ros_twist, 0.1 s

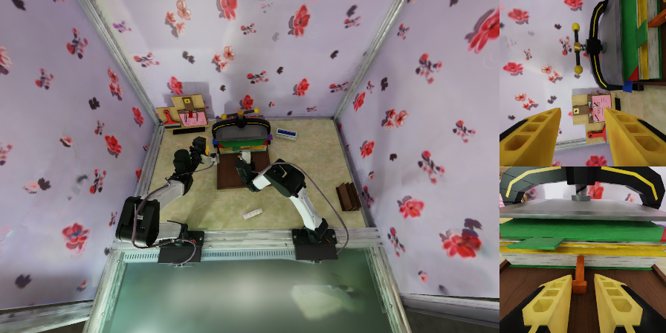R 436 14 42, 96 6 -29, 8 -100 4, 28. L 392 192 226, 92 -36 -12, -12 4 -99, 55. Camera -167 -2 963, 50 -1 -86, -2 -100 0

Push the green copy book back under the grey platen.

right_twist: {linear: {x: 0.000, y: 0.004, z: -0.007}, angular: {x: 0.01, y: 0.03, z: -0.01}}
right_gripper: {position: 0.028}
left_twist: {linear: {x: 0.000, y: 0.000, z: 0.000}, angular: {x: 0.00, y: 0.00, z: 0.00}}
left_gripper: {position: 0.056}
